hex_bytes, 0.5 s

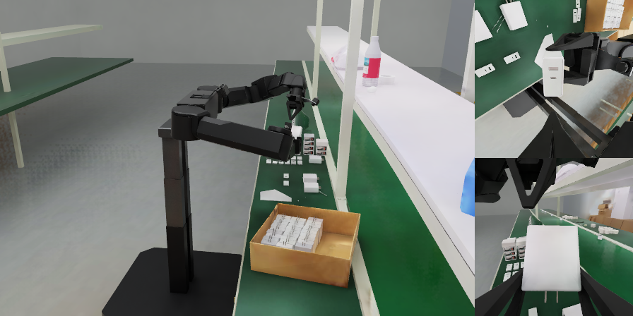R 246 579 1839, 38 -9 92, 92 1 -38, 53. L 241 504 1905, -25 80 -55, -31 -61 -73, 0. Base. Camera 807, 0 34 94, 100 0 0

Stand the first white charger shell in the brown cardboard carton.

800800800800800800E03800800800800800800FFF7F36C5800
